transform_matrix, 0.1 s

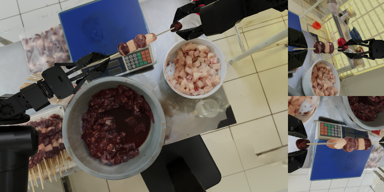R 496 -193 288, 40 40 -82, 91 -4 42, 25. L 506 37 287, 13 -93 -35, -91 3 -42, 3. Camera 327 -6 735, 7 -2 -100, -45 -89 -2
right matrix: -0.135 0.907 0.399 0.496 0.914 -0.042 0.403 -0.193 0.382 0.419 -0.824 0.288; gripper: 0.025
left matrix: -0.399 -0.908 0.130 0.506 -0.373 0.031 -0.927 0.037 0.838 -0.419 -0.350 0.287; gripper: 0.003

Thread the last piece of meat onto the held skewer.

right matrix: -0.144 0.906 0.398 0.496 0.913 -0.034 0.407 -0.168 0.383 0.421 -0.822 0.289; gripper: 0.021
left matrix: -0.399 -0.907 0.131 0.506 -0.372 0.030 -0.928 0.037 0.838 -0.419 -0.349 0.287; gripper: 0.000
